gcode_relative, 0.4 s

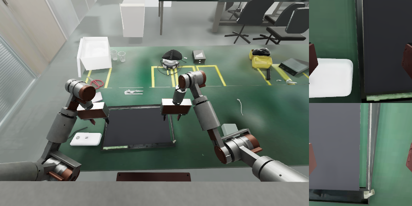R 492 -105 86, 0 8 -100, 6 -100 -8, 78. L 465 316 81, 0 -7 -100, 4 -100 7, 77. Base. Camera 64 0 778, 62 0 -79, 0 -100 1

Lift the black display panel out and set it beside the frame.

T1 G91 G1 X1.6 Y3.4 Z-6.1 A0.0 B0.1 C-0.4 S76.2
T2 G91 G1 X3.7 Y-7.1 Z-3.5 A-0.1 B-0.4 C0.3 S75.9
